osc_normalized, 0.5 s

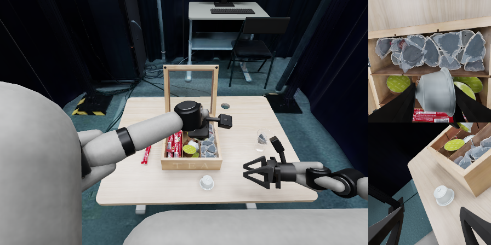R 363 -144 117, 19 95 -25, 76 -31 -57, 66. L 510 -7 131, 22 -21 -95, -96 11 -25, 39. Base. Camera 64 62 653, 70 0 -72, -1 -100 0

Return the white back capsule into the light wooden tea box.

[0.000, 0.000, 0.000, 0.000, 0.000, 0.000, -0.48, 0.334, 0.141, -0.001, 0.074, 0.013, -0.143, 0.26, 0.000, 0.000, 0.000]
